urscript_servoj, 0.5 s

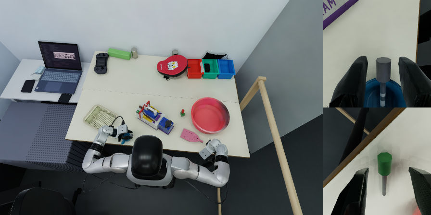R joints 24 -75 -13 -1 -41 -45 59, 164 -356 27, 14 -13 -98, 74 67 2, 41. L joints 6 63 -2 -16 -24 11 -72, 205 149 67, 14 -78 -61, -98 -18 0, 30. Camera -127 -45 1083, 47 1 -88, 6 -100 2
servoj([0.4243, -1.3148, -0.2326, -0.0231, -0.7193, -0.7886, 1.0383]) # right
rq_move(127) # right
servoj([0.1102, 1.1025, -0.0345, -0.2863, -0.4201, 0.2006, -1.2524]) # left
rq_move(162) # left

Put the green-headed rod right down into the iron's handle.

servoj([0.3831, -1.2901, -0.1643, 0.0162, -0.7863, -0.7879, 0.9950]) # right
rq_move(255) # right
servoj([0.1605, 1.1886, 0.0410, -0.2526, -0.5005, 0.1442, -1.2966]) # left
rq_move(160) # left
